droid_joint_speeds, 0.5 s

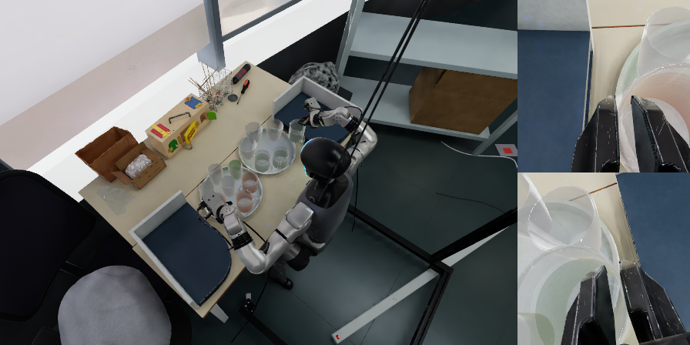R joints 2 -78 -32 -16 98 61 -18, 295 -292 155, 77 2 -64, 1 -100 -2, 9. L joints -10 74 23 -21 -102 63 33, 307 264 148, 79 -2 -61, -2 -100 -1, 9. Camera -148 498 1164, 34 -39 -85, -76 -65 0

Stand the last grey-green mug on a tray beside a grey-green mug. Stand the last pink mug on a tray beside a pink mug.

[-0.57, 0.17, 0.68, 0.00, -0.15, -0.06, -0.08, 1.00, -0.22, -0.23, -0.35, -0.07, -0.13, -0.06, 0.43, 1.00]
